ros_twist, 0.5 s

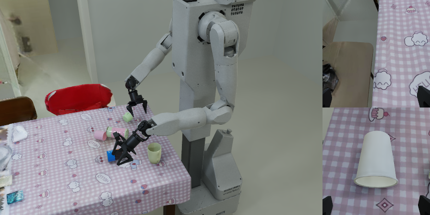R 321 -186 112, -3 71 -70, 100 3 -1, 88. L 606 295 234, 80 8 -60, -1 -99 -14, 89. Base. Head 0 66. Camera 842 1433 1320, -32 -76 -56, -92 39 0

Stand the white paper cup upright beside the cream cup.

right_twist: {linear: {x: -0.014, y: 0.103, z: -0.121}, angular: {x: 0.00, y: 0.01, z: -0.02}}
right_gripper: {position: 0.090}
left_twist: {linear: {x: 0.000, y: 0.000, z: 0.000}, angular: {x: 0.00, y: 0.00, z: 0.00}}
left_gripper: {position: 0.089}
cmd_vel: {linear: {x: 0.000, y: 0.000}, angular: {z: 0.000}}
head: {pan: 0.00, tilt: 0.00}
